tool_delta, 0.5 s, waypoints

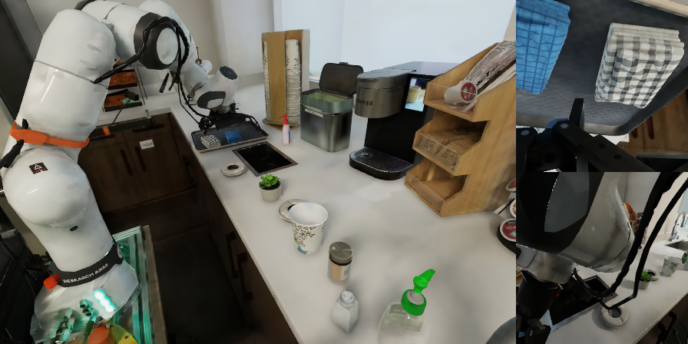R -245 396 1122, -37 79 49, -80 -1 -60, 88. Camera 484, -4 49 87, 100 9 0

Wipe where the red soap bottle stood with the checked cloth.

R499505574499500499499
